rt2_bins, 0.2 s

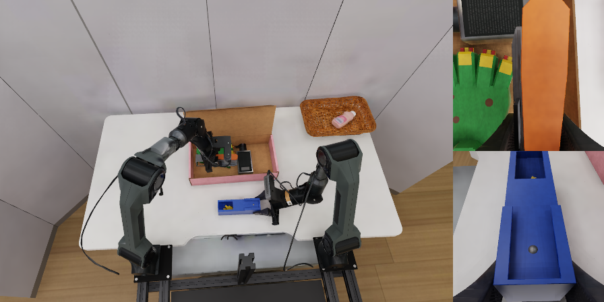R 172 -79 29, 1 83 -56, 100 -1 0, 45. L 332 65 114, -7 -28 -96, -100 2 7, 31. Camera -147 23 1051, 48 0 -88, -4 -100 -2

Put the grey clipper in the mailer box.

0 128 128 128 128 128 128 255 128 128 128 128 128 129 255
